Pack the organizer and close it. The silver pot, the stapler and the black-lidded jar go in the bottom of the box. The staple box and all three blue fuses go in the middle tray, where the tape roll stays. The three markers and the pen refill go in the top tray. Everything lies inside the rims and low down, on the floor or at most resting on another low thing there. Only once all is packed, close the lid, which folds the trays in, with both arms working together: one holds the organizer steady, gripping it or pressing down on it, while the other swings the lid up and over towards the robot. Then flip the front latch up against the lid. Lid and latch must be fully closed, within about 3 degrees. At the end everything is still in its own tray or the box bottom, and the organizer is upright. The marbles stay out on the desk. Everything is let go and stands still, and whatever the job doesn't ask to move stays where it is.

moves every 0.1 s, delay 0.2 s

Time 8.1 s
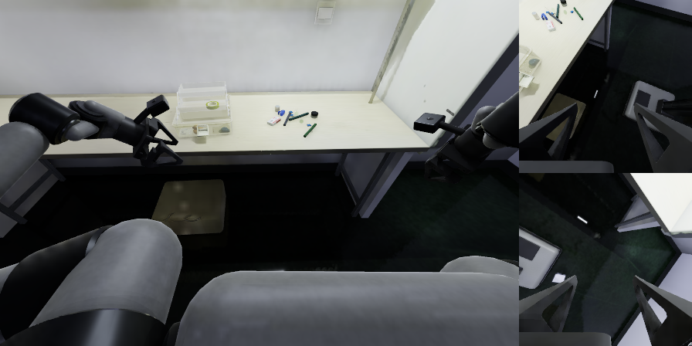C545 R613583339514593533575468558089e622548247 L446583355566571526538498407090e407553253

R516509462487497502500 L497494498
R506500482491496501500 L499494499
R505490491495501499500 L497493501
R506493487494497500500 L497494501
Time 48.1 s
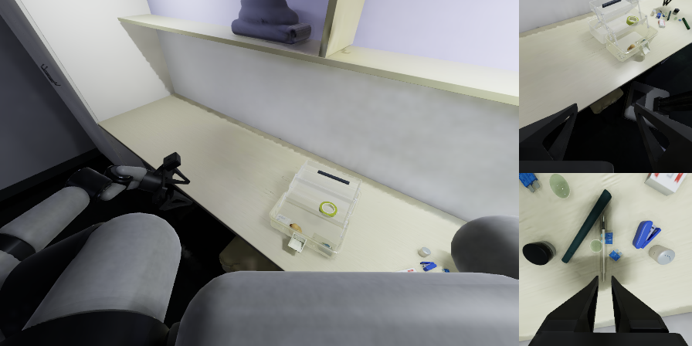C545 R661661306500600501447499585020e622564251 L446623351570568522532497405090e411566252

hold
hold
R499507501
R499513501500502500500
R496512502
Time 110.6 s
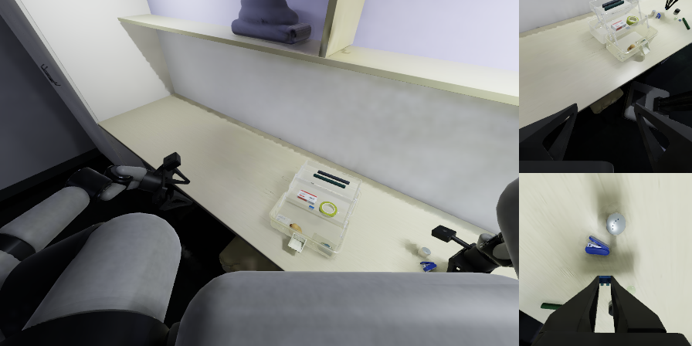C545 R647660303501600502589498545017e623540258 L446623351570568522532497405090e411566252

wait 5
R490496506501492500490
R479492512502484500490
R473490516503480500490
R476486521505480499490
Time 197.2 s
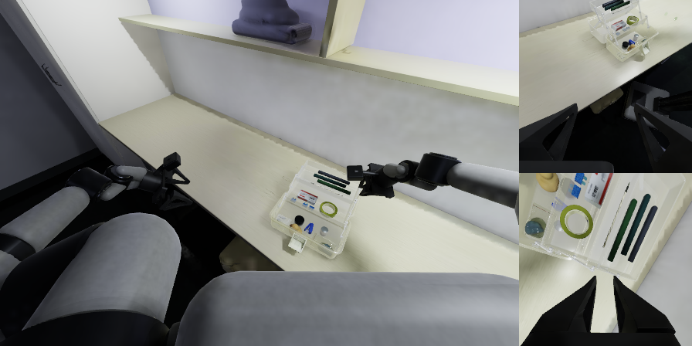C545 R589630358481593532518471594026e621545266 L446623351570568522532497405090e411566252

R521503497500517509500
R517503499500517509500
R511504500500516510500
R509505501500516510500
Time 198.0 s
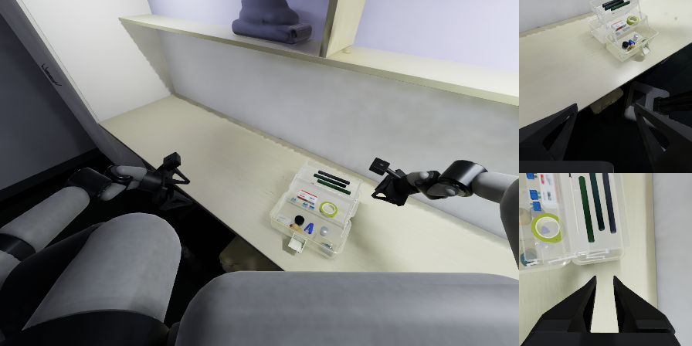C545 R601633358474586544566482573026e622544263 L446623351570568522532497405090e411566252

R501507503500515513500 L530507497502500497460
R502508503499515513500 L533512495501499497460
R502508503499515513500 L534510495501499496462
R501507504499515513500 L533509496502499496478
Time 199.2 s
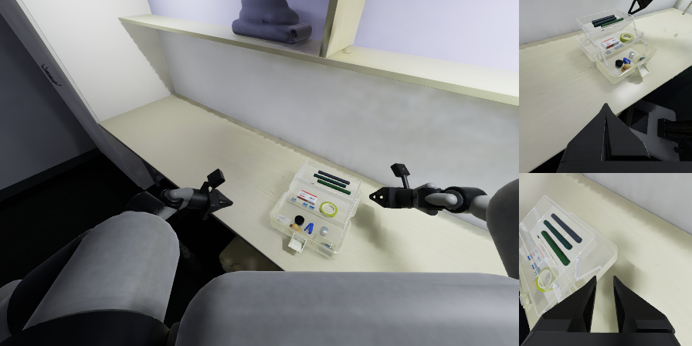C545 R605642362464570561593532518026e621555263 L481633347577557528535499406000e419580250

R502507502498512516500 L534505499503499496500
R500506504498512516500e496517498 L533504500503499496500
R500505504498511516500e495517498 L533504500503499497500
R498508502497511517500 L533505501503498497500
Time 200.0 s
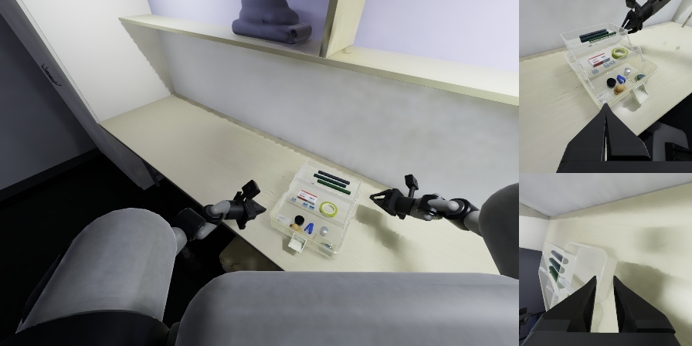C545 R608649364460558571569570482026e617567263 L510639344581548533537501407000e431594250

R498501504499505511500 L518504502
R496503505499504510500 L513505504502499499500
R496502509500505510500 L511508504
R495501511500504509500 L512509502
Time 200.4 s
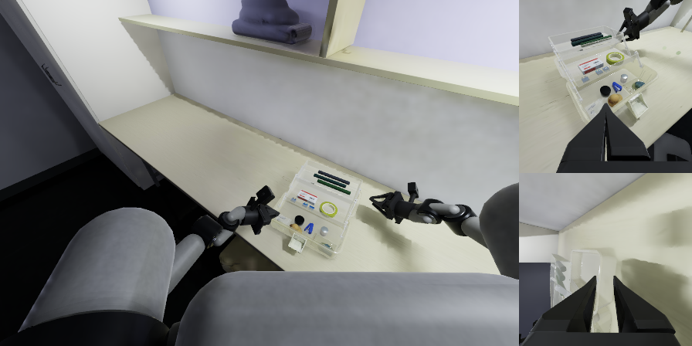C545 R609652365458554573556578474026e615571264 L518642344583545534538501407000e437598250

R494498510501503507500 L509506502500499499500
R495497510502501504500 L505505504
R495498509 L504505503
R495499509 L503506502
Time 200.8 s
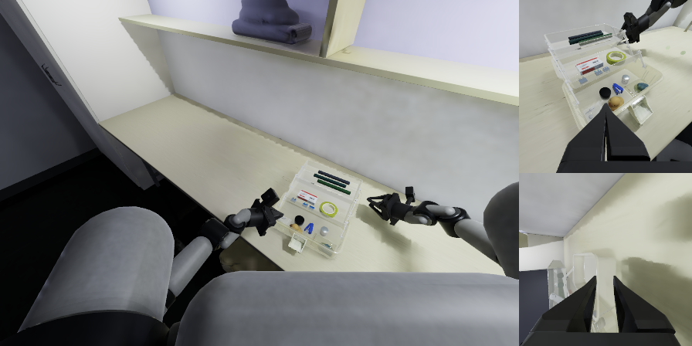C545 R608654367458551575547583470026e612574267 L522645344583544535539501408000e440600251

R494497510 L503504503
R495497510 L503505504
R495498509 L503505503
R496497507 L502503502
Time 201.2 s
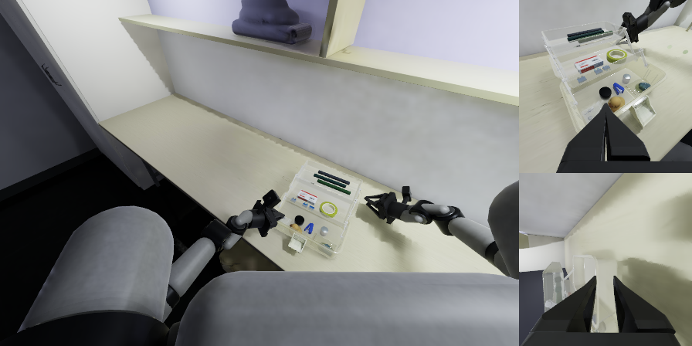C545 R607656369457551575546583470026e610576270 L523647345583544535539501408000e442601251

R497495504
R499495503
R499495503
R499495503
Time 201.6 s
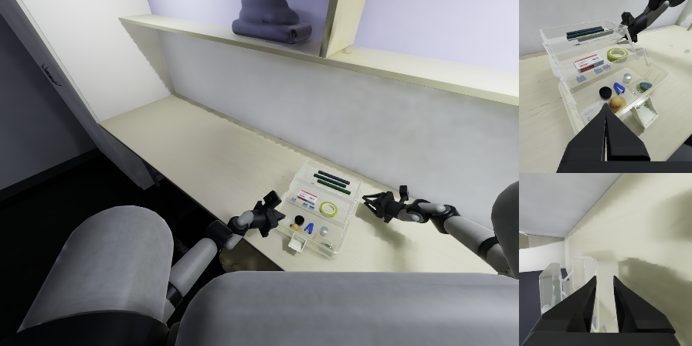C545 R606657370457551575546583470026e608577271 L524649345583544536539501408000e443601252

R499495503
R500496502
R500497501
hold
hold
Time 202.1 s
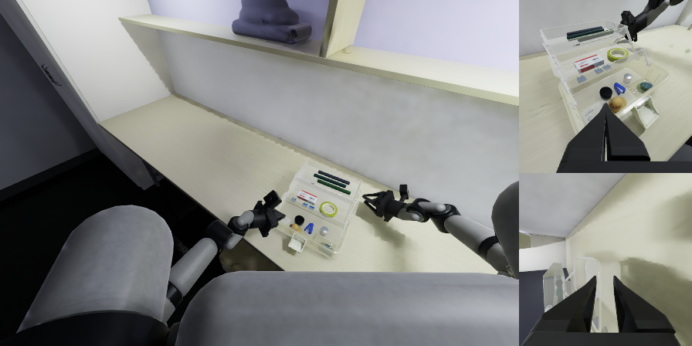C545 R605656371457550575546584471026e608577272 L524649345583544536539501408000e443601252

R495502503 L500505499
R491505506 L501510499
R489506508 L500512496500501500500
R489505508500501501500 L499509494
R494503505 L499506494
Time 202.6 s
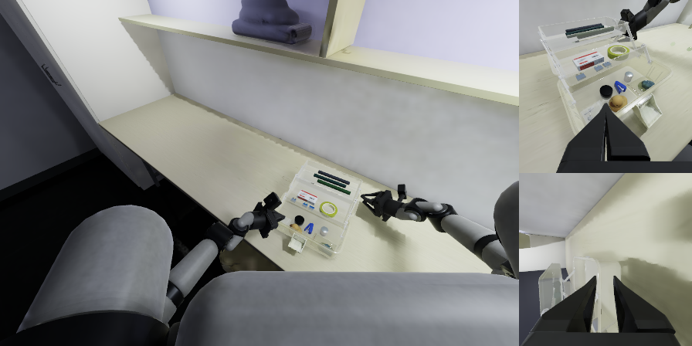C545 R604657372457550575546584471026e607577273 L524651345582544536539502408000e444602252

R498502502 L498507494
R502501500 L498508493
R503501500 L497508492
R502500500 L497508492
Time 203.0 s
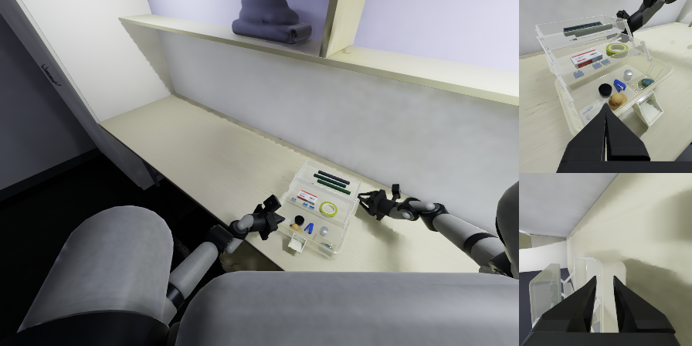C545 R601658374456549575544585471026e605578274 L524653344583543536538503408000e444602252

R502500500 L496509492
L496510492
R500500500500500500473 L497509492
R500500500500500500473 L497509493
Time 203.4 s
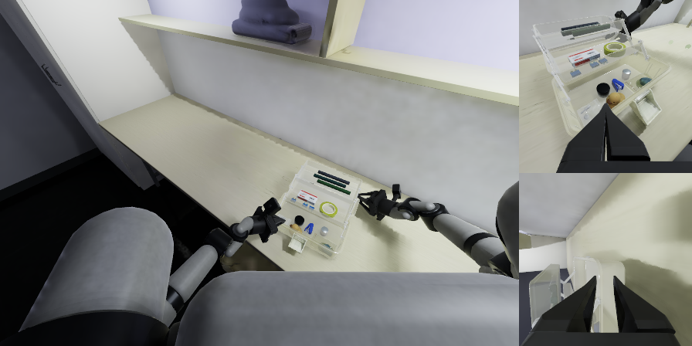C545 R601658374456549575545585471026e605578274 L524653343584541536538503408000e444602251

R501500500500500500480 L496509494497500502500
R501500500500500500481 L496509494497500502500
R501501499500500500481 L495509494
L496509494
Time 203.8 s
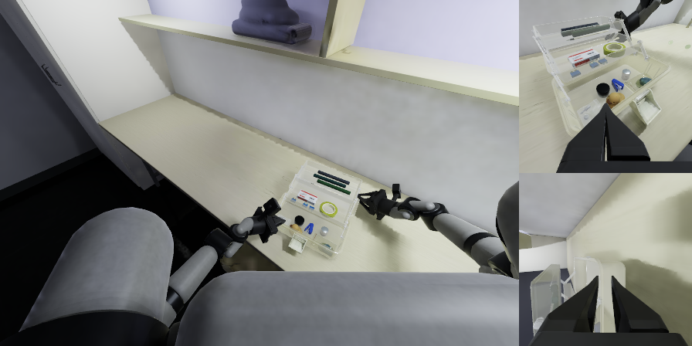C545 R601658374456549575545585471020e605578274 L524653343584541536538504408000e444602251

L496509494
L496509494
L496509494
L496509494
L496509494
L496509494
L496509494
L495511493
L494513491
L495513491
L495513491
L495512492497500502500
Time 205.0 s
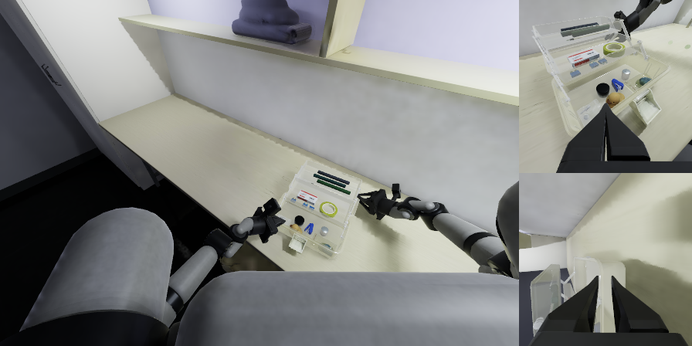C545 R601658374456549575545585471020e605578275 L524653343584541536538504408000e444602251

L495512492497500502500
L495512491497500502500
L495513492497500502500
L495513492497500502500
R502499500 L495513491497500502500
L495512492497500502500
L495513492497500502500
R501494500504500497490 L494515489497500502500
R502488499509499494490 L493518487497500502500
R501481498514498491490 L494518488497500502500
R501478497516498490490 L494517489496500502500
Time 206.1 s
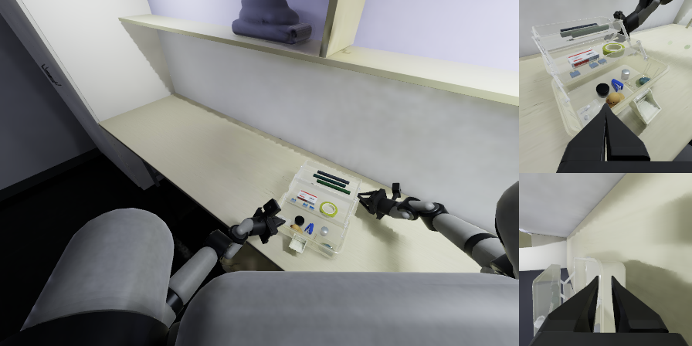C545 R601656374457547577547584475019e606578273 L524653342584540536538504408000e444602250

R500477494516498490490 L493517490496500503500
R498477493516497489490 L493517490496500503500
R497477492516496489490 L493517490496500503500
R496478491515496489490 L493517490496500503500
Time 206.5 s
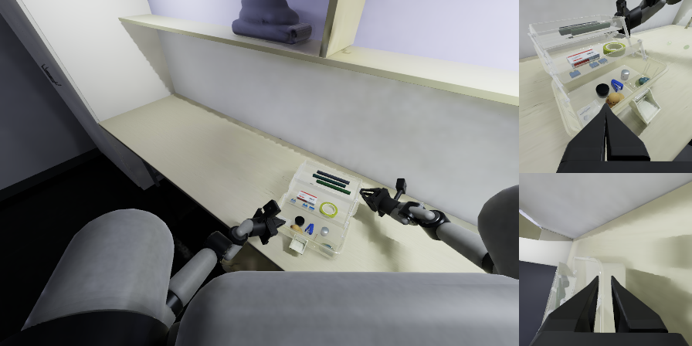C545 R601648374462535585559580494019e612578263 L524653342584539537538505408000e444602250

R495478489515496488490 L493517490496500503500
R493478488515495488490 L493517490495499503500
R492479487515495488490 L493517490496500503500
R491480486514495488490 L493518490495500503500
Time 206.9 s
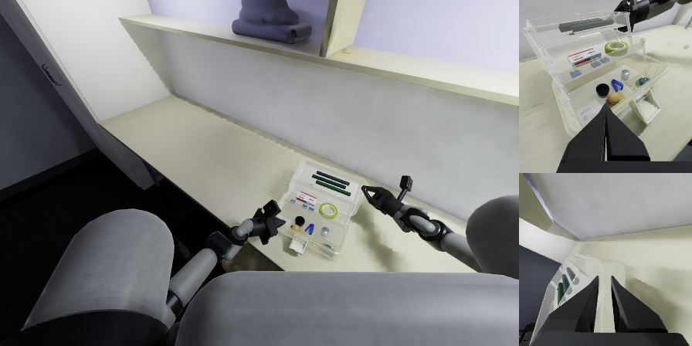C545 R599639371463522590572568513019e615576256 L524653342584539537538505408000e444602250

R489482484514495488490 L493517490496500503500
R488483483514495487490e503500485 L493517491496499503500
R487485482514496487490e502502486 L493517491496500503500
R486487481513497487490 L493517491496500503500
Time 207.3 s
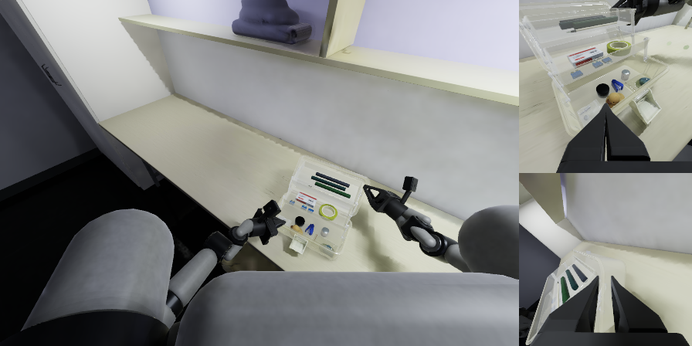C545 R596632365461510591582550530019e617574251 L524653342584539537538505408000e444602250

R485490481513497488490 L493517490496500503500
R485491480513498488490 L493518491496499503500
R484493479513498488490 L493517491496500503500
R484495479513498488490 L493517490495500503500
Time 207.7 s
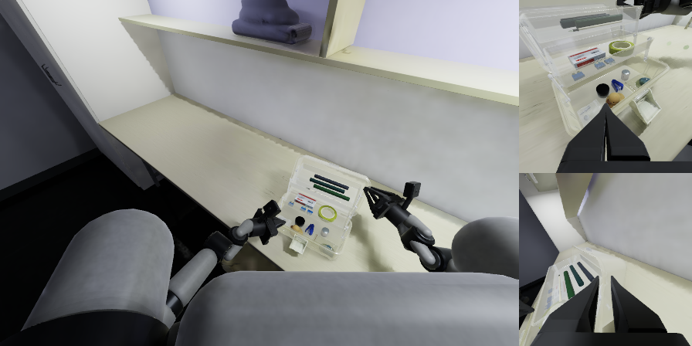C545 R592626359458499591588525541018e617575247 L524653342584539537538505408000e444602250

R484498479513499488490 L493517490495500503500
R484499479514499489490 L493517491496499503500
R485501479514499489490 L493517491496499503500
R485503479514500489490 L493517491495500503500
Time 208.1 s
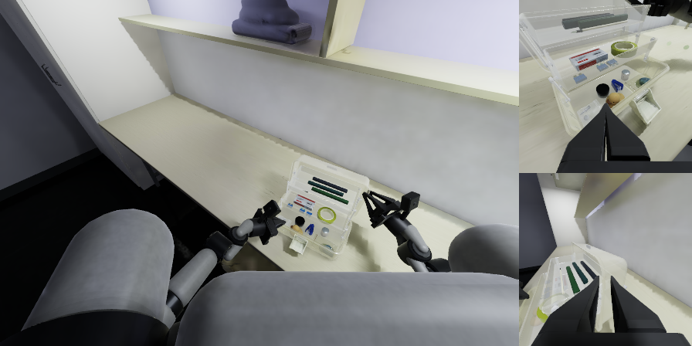C545 R587623351456489589590500544017e615579243 L524653342584539537538505408000e444602250

R485505480515500490490 L493517490495500503500
R486507480515500491490 L493517491496500503500
R487509481515500492490 L493517491496499503500
R486510481515500492490 L493517491496499503500
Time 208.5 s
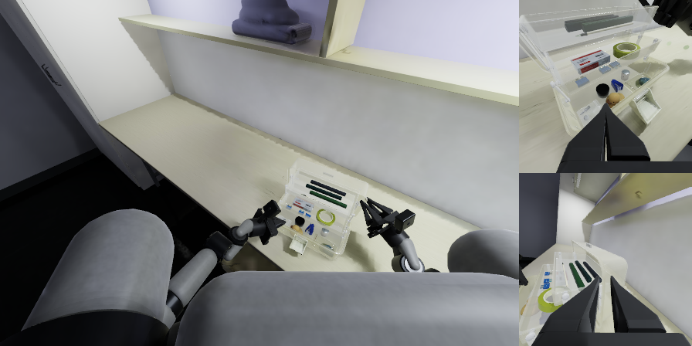C545 R582623343453476585587475541017e609587240 L524653342584539537538505408000e444602250

R488511483513498492490 L493517490495500503500
R488510485511497491490 L493517490495500503500
R495504491508493488525 L493517491496500503500
R501498495505489487525 L493517491496499503500
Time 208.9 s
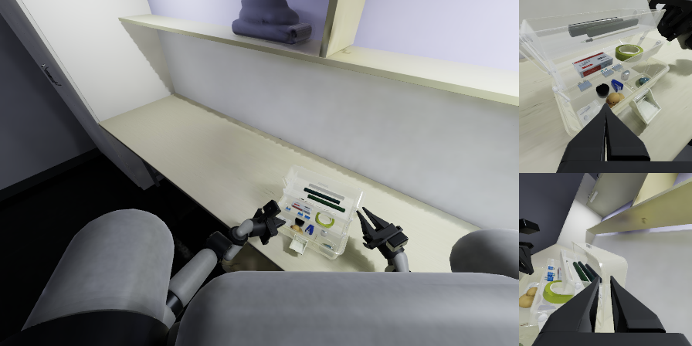C545 R577626335447463576581453534016e600597239 L524653342584539537538505408000e444602250

R501495496504488485532 L493517491496499503500
R496492497505488485515 L493517490495500503500
R491497494504488484517 L493517490495500503500
R490498492503488484512 L493517490495500503500
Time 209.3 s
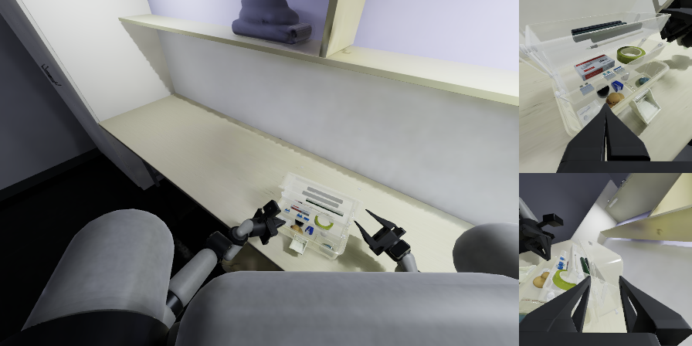C545 R577627333432471567567439541047e600597242 L524653342584539537538505408000e444602250

R490497493504490483519 L493517491496499503500
R488497492504490483513 L493517491496499503500
R485503489505493483509 L493517490495500503500
R484509486506495483500 L493517490495500503500
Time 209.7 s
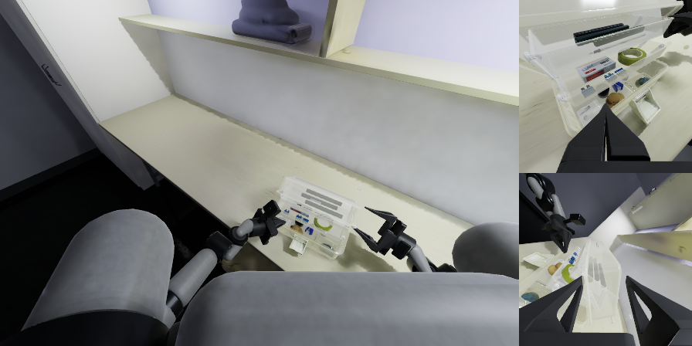C545 R575626330418486555544423546069e602595242 L524653342584539537538505408000e444602250

R485513485510499487500e475518484 L493517490496500503500
R485516485513501490500e461526489 L493517491496499503500
R488513488514502494500 L492503496496499503500
R488510492514503495500 L491489500495498503500
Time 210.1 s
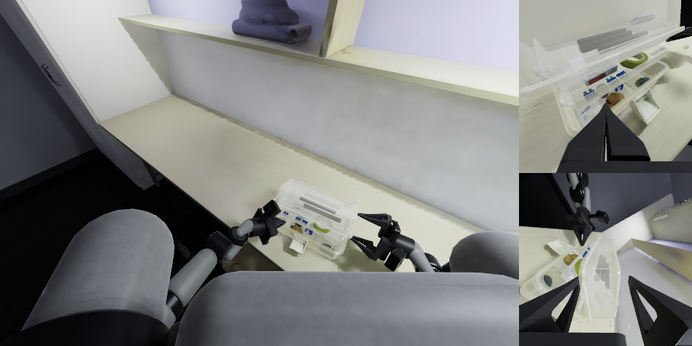C545 R571633324414503550518409537074e595600237 L524653342584539537538505408000e443602250

R491503497509502498500 L492489501497499502500
R493500499509501497500e485506496 L488486498
R495504498511501494500 L482484493
R494505498511502495500 L477484491
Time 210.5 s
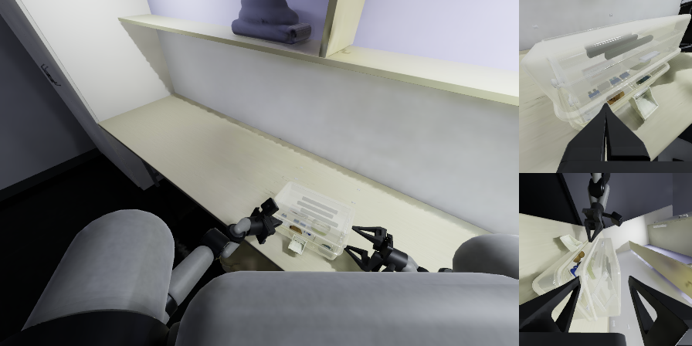C545 R568638320415502552514404526074e582608235 L521652341582544536539502408000e440601249

R494509496508502496500 L479491488
R496512497506500498500 L489500490
R497508499504499499500 L497505494
R497507500505499498500e508517490 L497502497
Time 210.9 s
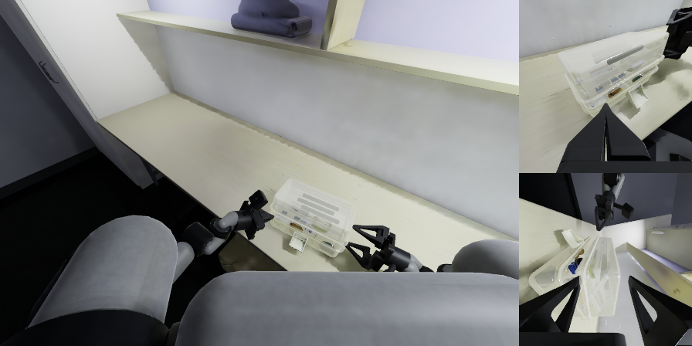C544 R567632319416502554507401515074e578606231 L512637338582544537539503408000e432592244

R497505499507500497500e508520487 L494496495
R497507498507499497500 L495497497e481507504
R496509498505499498500 L500504496e484508507
R501506497504500499500e504514493 L501505498
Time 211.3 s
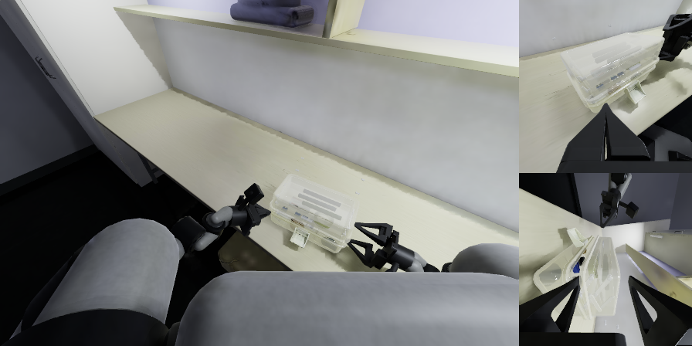C545 R564627320416502555504400509075e577606229 L508629338582544537540503408000e425588245

R504501496e502508496 L502498501
R504501496 L503498501
R502500497 L501498501e493495507
R502499497 L501497501e492491509
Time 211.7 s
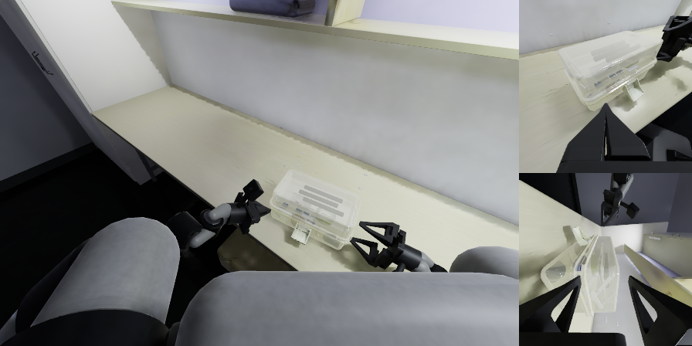C545 R567624318417501556503400506075e577606227 L509626337583544535538502408000e421585247

R505499498e504500499 L500498500
R505500498e506500498
R505501496 L501501499
R505500497 Le493492508
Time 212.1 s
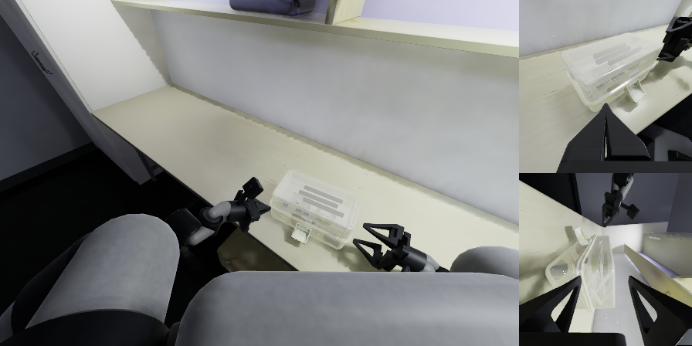C545 R568623316417501556503400505075e575607227 L509625338583544535538503408000e420583249

R502500498e507500497 Le493492507
hold
L499502501
L499502500
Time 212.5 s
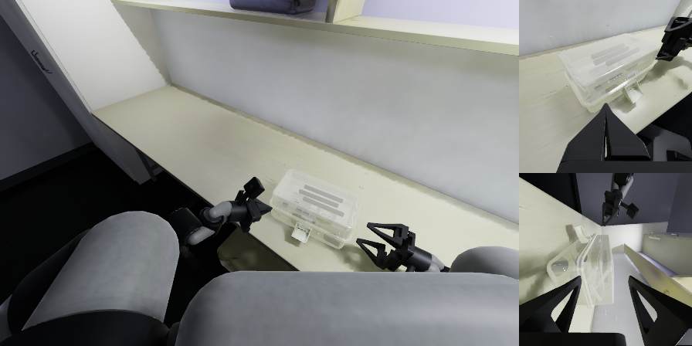C544 R568622316417501556503400505075e575606227 L507623337583543535538502408000e417580250

hold
hold
hold
hold
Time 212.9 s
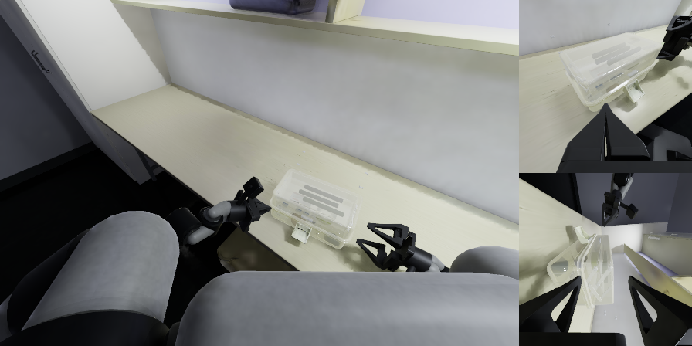C544 R568621316417501556503400505075e575605227 L507623337583544536539502408000e417580250

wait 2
R506501496 L503502496494496496540
R513501492 L506502494489493493540
R516504489e514502490 L509504490487492492540e498508499
R514504489 L508506490486491491540e498507499
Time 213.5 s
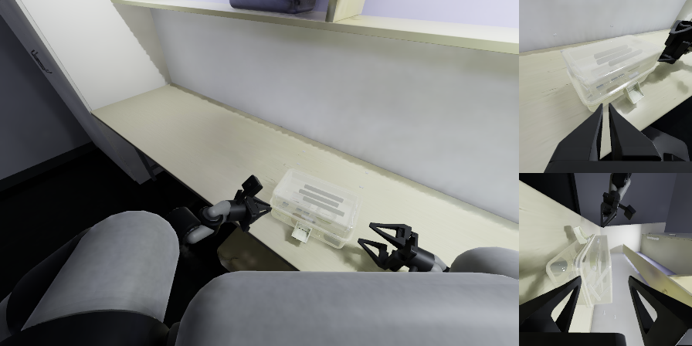C544 R571620314417499555503400504075e577605226 L508622337583542537543493410030e416580250

R508504494 L508506489486492491540
R503503498 L508502491486492491532
R501502500 L509502489485492490515
R500502500 L510502489486492489505e501503497
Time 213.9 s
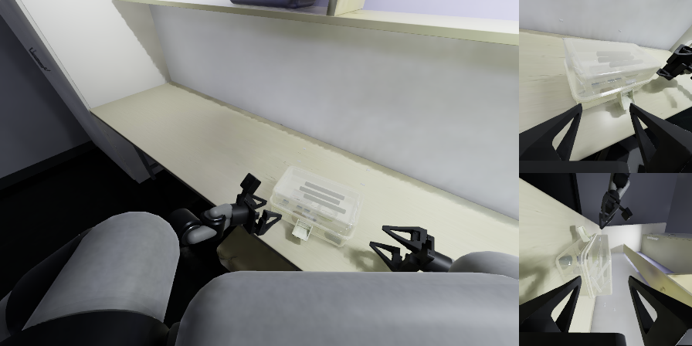C545 R575621312417500556503400505075e582606224 L511624335583540539551473419080e417582251

R500502500 L510502489486492489500e500501499
R500502500 L508503491486492490500
R501502500 L505504494486492491500
R501502500 L508505493485492489500
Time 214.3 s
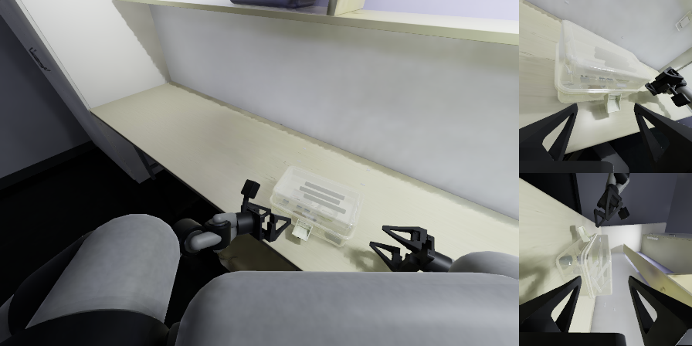C545 R575621312417500556503400505075e582606224 L515624331584536541554449433089e418584249

R500503500 L510506492485493489500e505507497
L511504493486493489500e506504498
L509505495486493489500
L509504498486492489500
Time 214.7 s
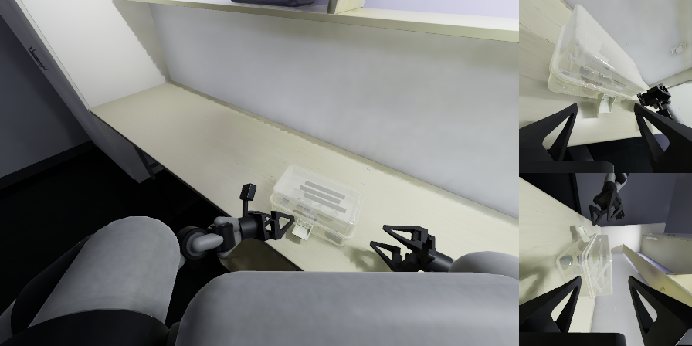C546 R576619310416500555503400504075e584604222 L518623325584533543552428453089e421585244

L510505497486492489500
L512506494485493488500
L511506495485494488500e508506497
L510505496486494489500e506503499
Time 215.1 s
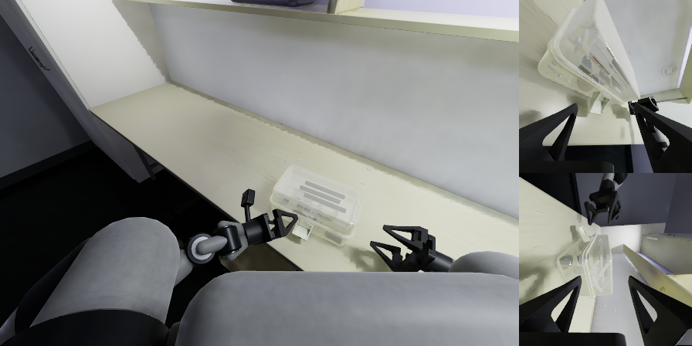C546 R576619310416500555503400505075e584604222 L522625324584529546544414474089e423588243

L506504498492496494500
L505501501495497494500
L506502499492497492500
L508503497490496491500e505501500
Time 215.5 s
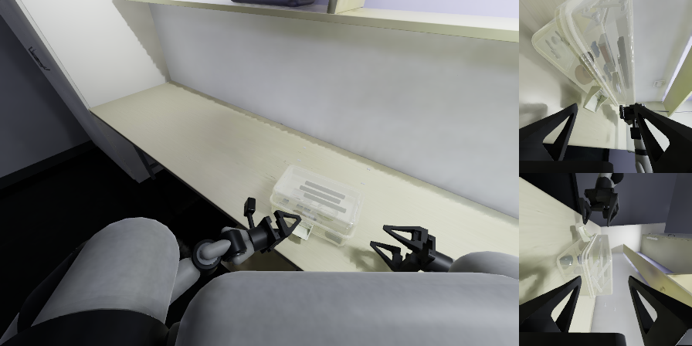C546 R576619310416500555503400505075e584604222 L525627323584526548534406492089e426590242

L506502497494497495500e502498502
L505502498495498496500
L504500501494497493500
L503502500495498495500
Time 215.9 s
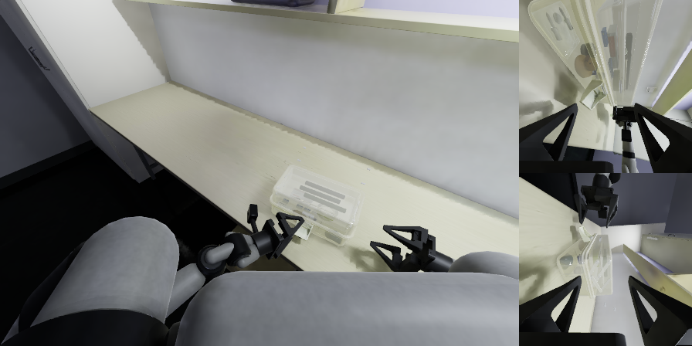C546 R576619310416500555503400505075e584604221 L528628321584524548525403504089e427591242

L502500500
Le500497502
Le500497502
hold
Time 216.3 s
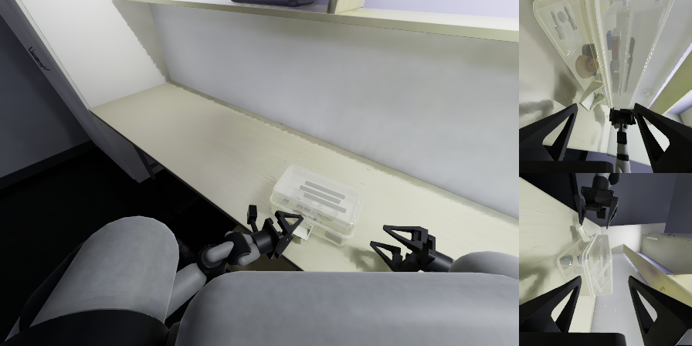C546 R576619310416500555503400505075e584604221 L528628321584523549521403510089e427591242

hold
hold
hold
hold
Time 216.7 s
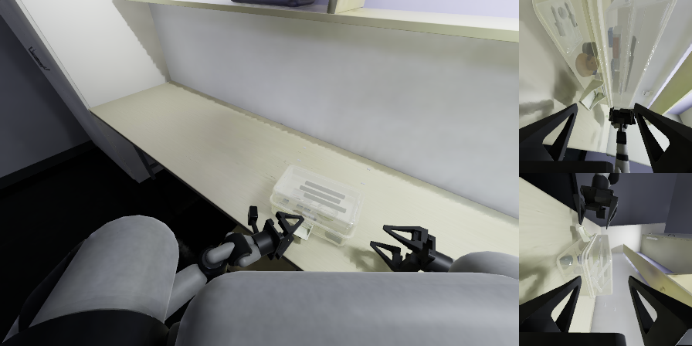C546 R576619310416500555503400504075e584604221 L528628321584523549521403510089e427591243

hold
L507504503
L513506506
L517504507
L516502506
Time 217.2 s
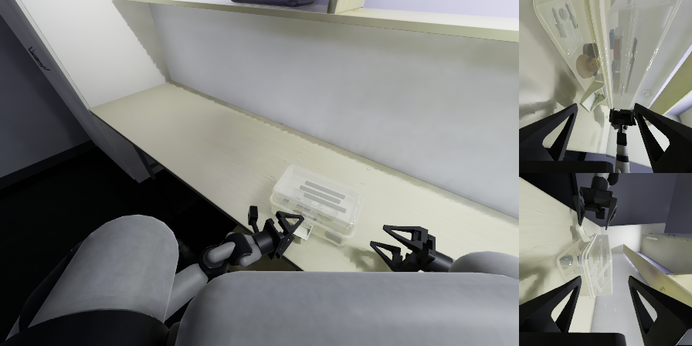C546 R576619310416500555503400504075e584604221 L529629322584522549520403510089e428592243

L508495501e500499508
L500489495e489490506
L495482495
L496478495
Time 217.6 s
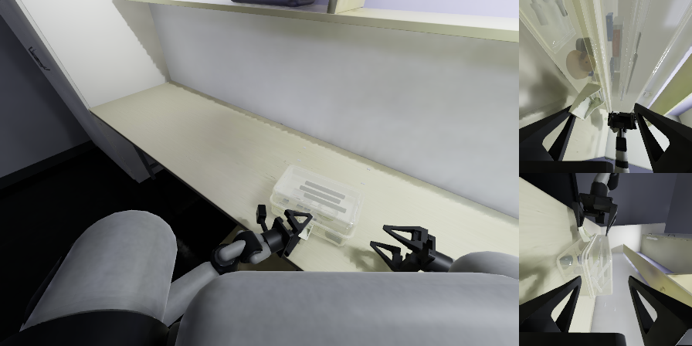C546 R576619310416500555503400504075e584604221 L534628323584522549519402510089e432594245

L499476498
L501477502e489487513
L503480507e491487520
L504480511
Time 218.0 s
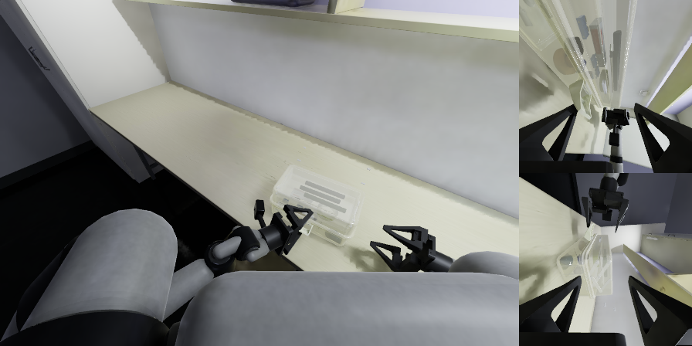C546 R576619310416500555503400504075e584604221 L533620321584522549520402510090e427590246

L504487509
L504491507e498493515
L503495504e496492513
L500496504
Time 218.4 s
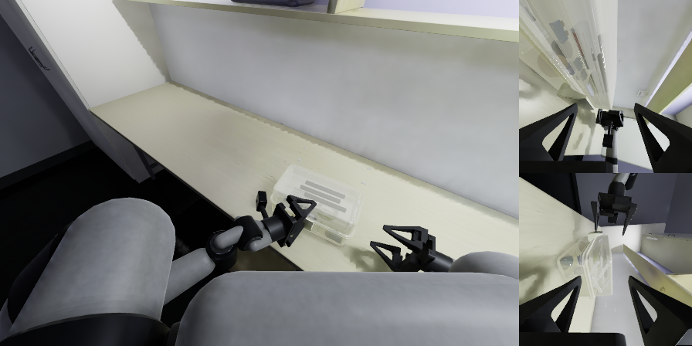C546 R576619310416500555503400504075e584604221 L535614324584523549520403510090e426587252

L499500502
hold
hold
hold
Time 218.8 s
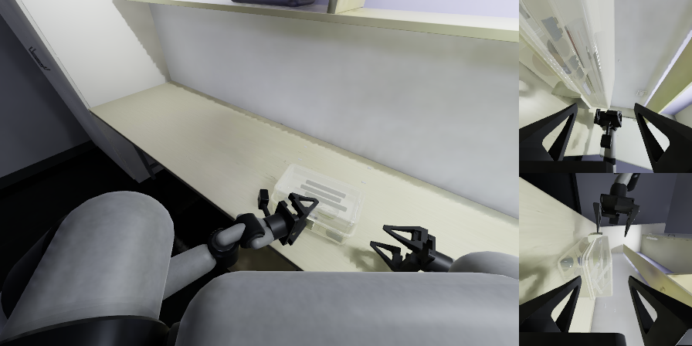C546 R576619310416500555503400504075e584604221 L536613324585522548520403510090e425585254

L492499496
L486497492
L485496490
L489499491e486476505
L492500493e488476508
L492499496
